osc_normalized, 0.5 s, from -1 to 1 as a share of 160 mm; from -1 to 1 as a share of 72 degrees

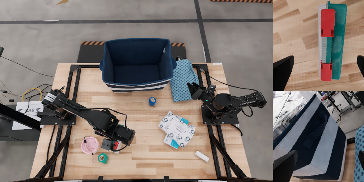R 125 -297 193, 81 59 -6, 40 -61 -69, 80. L -159 114 179, -6 -13 -99, 33 93 -14, 80. Camera -303 13 1024, 42 0 -91, 0 -100 -1

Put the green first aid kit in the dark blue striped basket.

[0.000, 0.000, 0.000, 0.000, 0.000, 0.000, -1.00, 0.029, 0.016, -0.380, 0.103, -0.039, 0.000, -1.00]
